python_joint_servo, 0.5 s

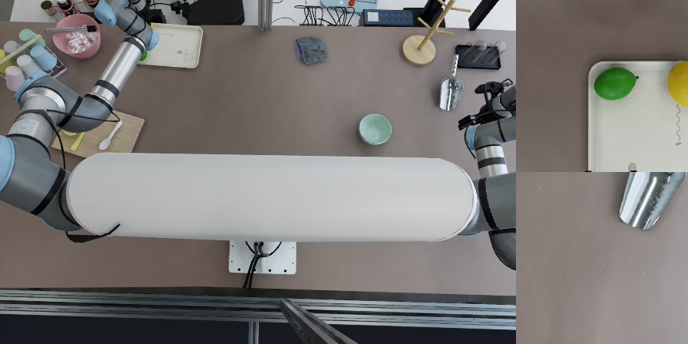R joints 88 -103 101 -85 138 -6, 411 -787 193, 2 6 -100, 20 -98 -6, 87. L joints -73 -141 -47 -100 -134 -111, 805 480 196, 0 0 -100, 100 -8 0, 36. Camera -163 19 1561, 27 0 -96, 1 -100 0
right.servo_j([1.537, -1.791, 1.769, -1.482, 2.406, -0.109])
right.gripper.move(0.087)
left.servo_j([-1.267, -2.460, -0.827, -1.738, -2.335, -1.935])
left.gripper.move(0.036)

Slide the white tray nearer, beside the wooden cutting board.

left.servo_j([-1.135, -2.432, -0.653, -2.053, -2.288, -2.103])
